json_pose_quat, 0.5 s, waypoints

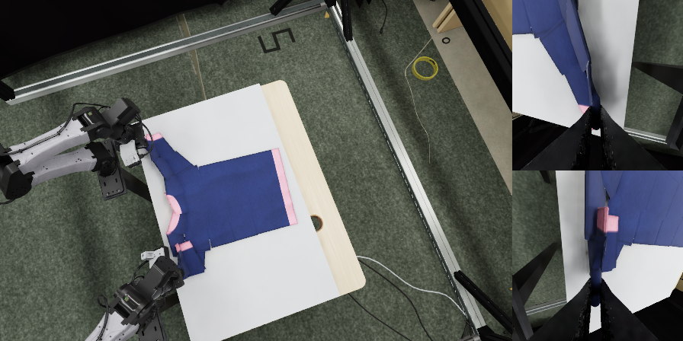R 147 -172 67, 35 12 -93, 93 5 36, 12. L 152 274 59, 30 -10 -95, -95 4 -30, 11. Camera 383 -209 1218, 8 23 -97, 94 -33 0
{"right": {"position": [0.147, -0.172, 0.067], "rotation": [0.089, 0.669, 0.718, 0.168], "gripper": 0.012}, "left": {"position": [0.152, 0.274, 0.059], "rotation": [0.074, -0.678, 0.717, -0.142], "gripper": 0.011}}

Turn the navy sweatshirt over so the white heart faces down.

{"right": {"position": [0.143, -0.174, 0.065], "rotation": [0.083, 0.669, 0.721, 0.158], "gripper": 0.000}, "left": {"position": [0.151, 0.274, 0.059], "rotation": [0.075, -0.676, 0.719, -0.142], "gripper": 0.000}}
